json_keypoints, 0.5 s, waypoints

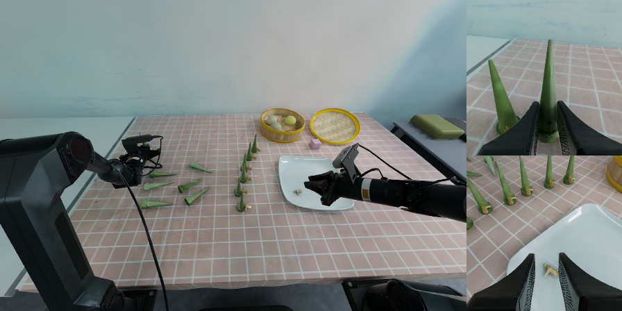R 281 -205 101, 59 54 -60, 67 -74 -1, 23. L 517 410 49, 94 19 -28, 20 -98 0, 17. Camera 10 49 515, 69 -3 -72, -4 -100 0
{"right": {"points": [210.7, -269.5, 173.1, 266.7, -188.7, 101.0, 295.5, -220.3, 100.6]}, "left": {"points": [404.1, 386.5, 82.5, 520.8, 391.5, 49.4, 513.3, 427.8, 49.2]}}

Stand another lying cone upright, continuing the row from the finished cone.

{"right": {"points": [210.7, -269.2, 173.0, 266.5, -188.2, 101.0, 295.7, -220.4, 100.5]}, "left": {"points": [401.5, 384.2, 78.3, 518.7, 382.6, 42.0, 508.4, 432.3, 42.1]}}
